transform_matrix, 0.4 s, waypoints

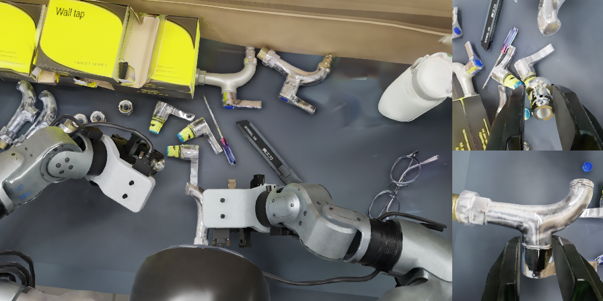R 164 8 68, -8 61 -79, 99 10 -2, 24. L 222 112 90, 8 -61 -79, -83 40 -40, 21. Camera 121 -4 943, 15 2 -99, 11 -99 0
right matrix: -0.069 0.995 -0.076 0.164 0.788 0.101 0.607 0.008 0.611 -0.018 -0.791 0.068; gripper: 0.024
left matrix: -0.555 -0.828 0.083 0.222 -0.683 0.397 -0.613 0.112 0.475 -0.397 -0.786 0.090; gripper: 0.021

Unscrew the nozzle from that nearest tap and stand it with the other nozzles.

right matrix: 0.130 0.990 0.052 0.138 0.891 -0.140 0.432 0.039 0.435 -0.010 -0.900 0.038; gripper: 0.000
left matrix: -0.698 -0.716 0.011 0.241 -0.671 0.649 -0.358 0.156 0.249 -0.258 -0.934 0.077; gripper: 0.000
